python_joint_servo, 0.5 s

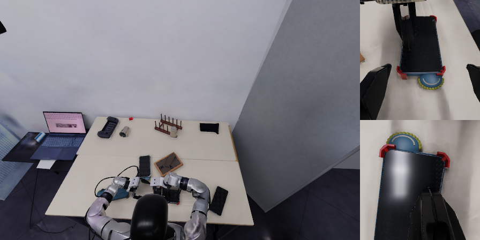R joints -83 -29 74 5 42 52 39, 275 22 45, -2 40 -92, 100 5 0, 0. L joints -47 64 -56 22 -50 -18 -74, 256 102 82, -11 -90 -43, -99 12 1, 82. Camera -101 -68 1036, 70 -3 -71, -2 -100 2
right.servo_j([-1.455, -0.511, 1.287, 0.081, 0.728, 0.906, 0.686])
right.gripper.move(0.000)
left.servo_j([-0.828, 1.123, -0.974, 0.383, -0.867, -0.307, -1.294])
left.gripper.move(0.082)

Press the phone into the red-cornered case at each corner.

right.servo_j([-1.301, -0.928, 1.283, -0.340, 0.747, 0.837, 0.649])
left.gripper.move(0.083)
